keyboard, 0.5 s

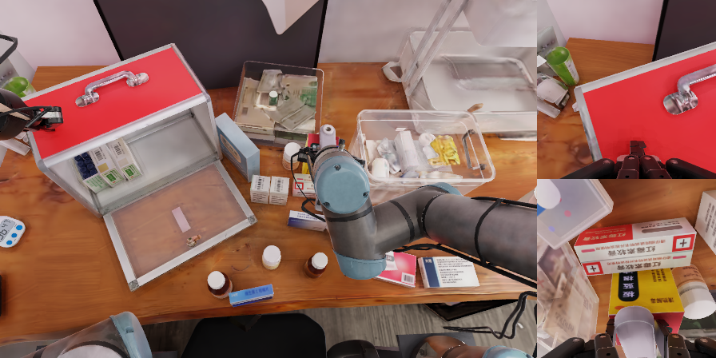R 153 642 385, 13 76 63, -98 0 21, 43. L -395 492 352, -8 87 48, 99 1 16, 0. Camera 753, 2 89 45, 100 -2 0

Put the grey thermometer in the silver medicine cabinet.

R> a13 r25 s9 x43 L> x1
